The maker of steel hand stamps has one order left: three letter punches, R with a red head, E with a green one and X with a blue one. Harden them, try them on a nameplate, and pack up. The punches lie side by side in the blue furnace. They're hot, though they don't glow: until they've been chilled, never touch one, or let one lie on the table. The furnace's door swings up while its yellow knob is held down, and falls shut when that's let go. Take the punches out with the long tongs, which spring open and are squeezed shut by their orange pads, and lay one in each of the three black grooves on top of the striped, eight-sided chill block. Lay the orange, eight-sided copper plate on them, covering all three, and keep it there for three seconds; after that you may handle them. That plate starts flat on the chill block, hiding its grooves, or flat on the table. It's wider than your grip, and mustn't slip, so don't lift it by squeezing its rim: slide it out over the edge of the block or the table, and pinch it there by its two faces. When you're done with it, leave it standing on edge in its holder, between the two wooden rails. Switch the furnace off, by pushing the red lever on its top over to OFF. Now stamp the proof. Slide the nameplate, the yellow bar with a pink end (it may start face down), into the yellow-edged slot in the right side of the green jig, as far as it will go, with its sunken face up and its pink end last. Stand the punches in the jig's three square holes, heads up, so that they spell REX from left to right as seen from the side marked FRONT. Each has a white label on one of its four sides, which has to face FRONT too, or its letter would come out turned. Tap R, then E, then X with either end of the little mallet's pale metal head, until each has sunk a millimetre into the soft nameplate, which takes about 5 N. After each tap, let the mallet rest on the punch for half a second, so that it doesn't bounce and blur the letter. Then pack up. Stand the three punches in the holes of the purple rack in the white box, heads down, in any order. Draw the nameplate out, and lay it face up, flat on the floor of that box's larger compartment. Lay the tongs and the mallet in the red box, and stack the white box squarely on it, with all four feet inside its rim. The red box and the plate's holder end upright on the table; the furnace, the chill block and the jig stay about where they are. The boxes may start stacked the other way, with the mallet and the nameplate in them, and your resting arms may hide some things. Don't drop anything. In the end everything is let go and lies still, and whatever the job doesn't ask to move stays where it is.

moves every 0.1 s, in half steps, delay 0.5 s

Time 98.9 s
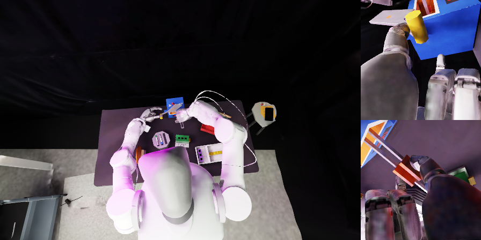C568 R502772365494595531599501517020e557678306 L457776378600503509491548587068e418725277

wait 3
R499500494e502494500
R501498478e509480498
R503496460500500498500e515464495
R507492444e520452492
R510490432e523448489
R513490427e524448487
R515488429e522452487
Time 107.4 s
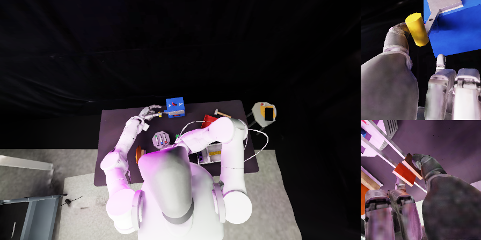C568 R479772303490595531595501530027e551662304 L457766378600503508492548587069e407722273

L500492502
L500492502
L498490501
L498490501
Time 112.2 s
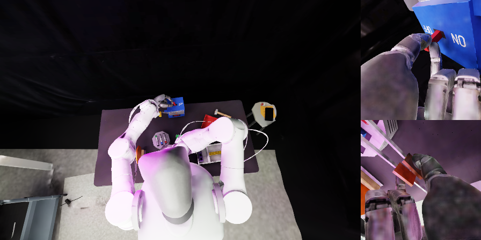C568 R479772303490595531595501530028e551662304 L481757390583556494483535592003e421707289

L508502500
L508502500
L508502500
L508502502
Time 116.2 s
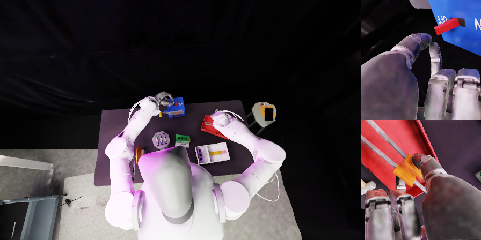C568 R563773349523594476499475403028e604692280 L482749390583556494483535592003e419704289

R500522498
R499522498
R498520500
R500518500
R500516500
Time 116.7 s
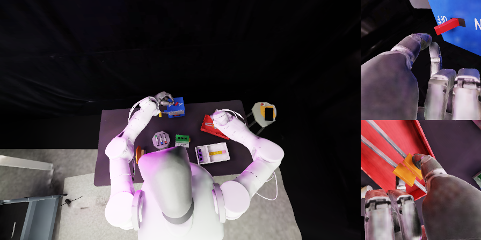C568 R564775349523593470501469405028e602693282 L482749390583556494483535592003e419704289

R500512500
R498512500
R498512500
R500512500
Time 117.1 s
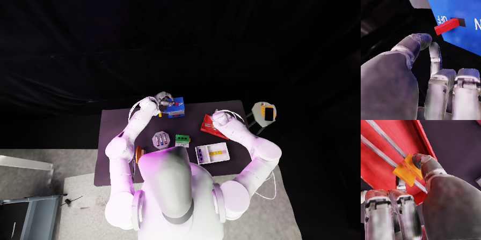C568 R564779349523592469501468405028e601694282 L482749390583556494483535592003e419704289

R500510500
R498508500
R500508500
R500508500
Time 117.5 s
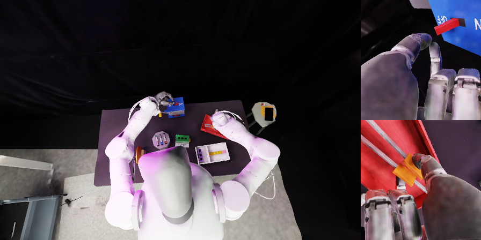C568 R564782349523592469501468405028e600695283 L482749390583556494483535592003e419704289

R500508500
R500508500
R498508500
R498508500
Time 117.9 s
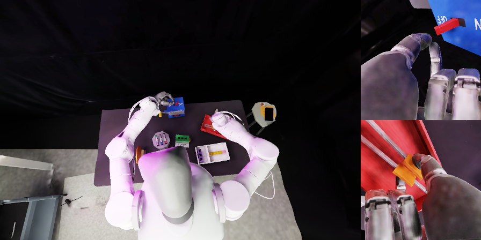C568 R564783349523592469501468405028e600696283 L482749390583556494483535592003e419704289

R500508500
R500508500
R500508500
R500506500
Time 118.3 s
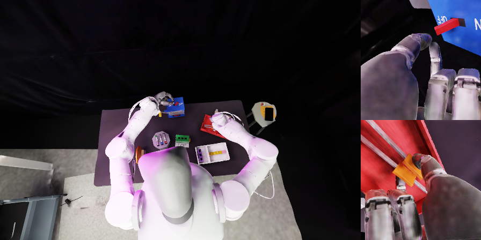C568 R564785349523592469501468405028e599697283 L482749390583556494483535592003e419704289

R498506500
R498504500500500500512
R500502500500500500512
R500500500500500500506
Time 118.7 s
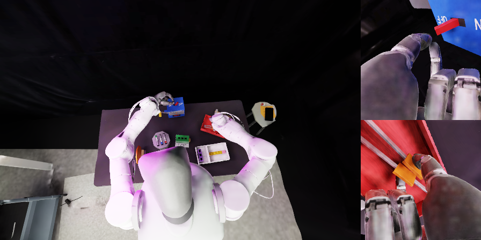C568 R564786349523592469501468405028e599697284 L482749390583556494483535592003e419704289

hold
hold
hold
hold
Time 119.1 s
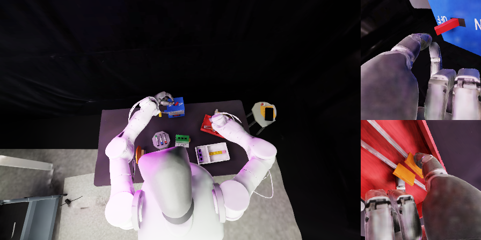C568 R564787349523592469501468405035e599698284 L482749390583556494483535592003e419704289

hold
hold
hold
R498474501
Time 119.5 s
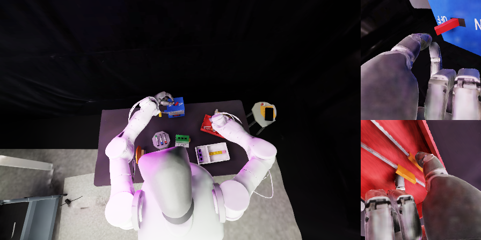C568 R564787349523592469501468405038e599697284 L482749390583556494483535592003e419704289

R497450503
R499440506
R497440505
R499464504
R501490502
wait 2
L500468500
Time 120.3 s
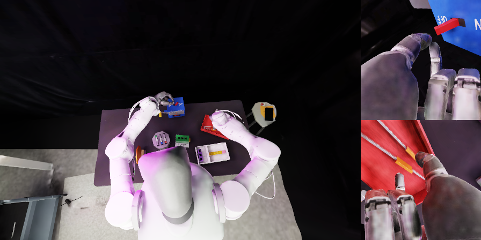C568 R563778349523592469501468405038e601694283 L482749390583556494483535592003e419704289

L500434500
L498420501502500500521
L498422501500500500521
L498456501500500500512
L500488500
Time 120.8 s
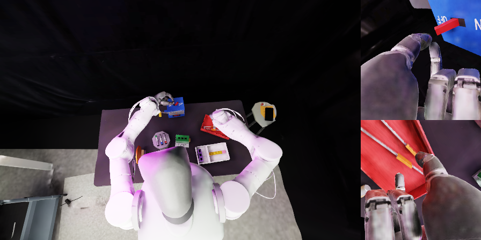C568 R562775350523592469501468405038e601693283 L482748390583556493483535592003e418704289

hold
hold
hold
L502500500499500498500e500502500
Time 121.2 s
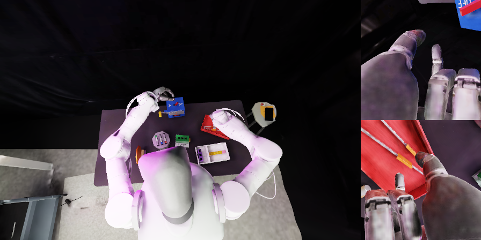C568 R563775350523592469501468405038e601693283 L482733390583556493483535592022e415699289

L512498495496498489500e500510498
L526496488495498478500e499522494
L532496485491496469500e500534490
L538492480487492460500e501544486
L538486480483490451500e500552482
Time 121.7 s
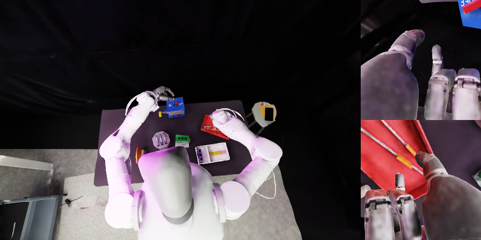C568 R563775350523592469501468405038e601693283 L482733390583556493483536592023e415699289

L527482482478486444500e502558476
L516478483475482439500e502564467
L495478486470480435500e501570461
L471478493467476431500e501572453
